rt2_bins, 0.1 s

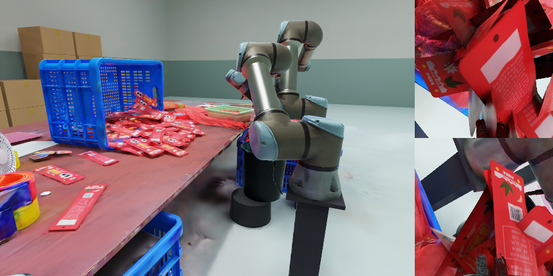R 194 -615 567, -15 81 -57, 38 58 72, 9. L 261 -462 559, -74 -27 -62, -33 -65 68, 9. Camera 62 1084 790, 35 -90 -28, -93 -36 0

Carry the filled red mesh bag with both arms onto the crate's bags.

0 128 128 127 128 128 128 255 128 128 127 128 128 128 255
